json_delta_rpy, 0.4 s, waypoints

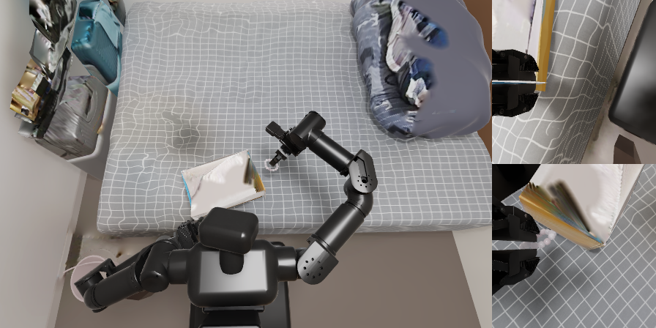R 460 -186 219, 2 27 -96, 74 -65 -17, 12. L 202 195 84, 40 -2 -91, -29 95 -14, 4. Camera 7 -39 1360, 36 -1 -93, -2 -100 0

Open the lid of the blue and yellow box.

{"right": {"position": {"x": 0.0, "y": 0.1, "z": 0.0}, "rotation": {"roll": 0.0, "pitch": 0.0, "yaw": -0.1}, "grip": 0.00}, "left": {"position": {"x": -4.5, "y": -6.2, "z": 79.9}, "rotation": {"roll": -5.5, "pitch": 16.0, "yaw": -0.8}, "grip": 0.00}}
